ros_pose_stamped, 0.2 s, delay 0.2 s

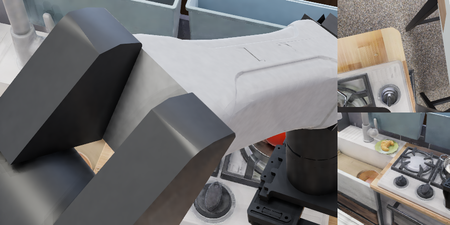R 267 -189 48, -11 -22 -97, -97 22 6, 74. Camera 5 -132 595, 54 15 -83, 28 -96 0
pose: {position: {x: 0.2674, y: -0.1892, z: 0.0478}, orientation: {x: 0.621, y: -0.774, z: 0.052, w: 0.114}}
gripper: {position: 0.0739}

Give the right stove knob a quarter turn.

pose: {position: {x: 0.2408, y: -0.1915, z: 0.1158}, orientation: {x: 0.622, y: -0.773, z: 0.071, w: 0.102}}
gripper: {position: 0.0734}
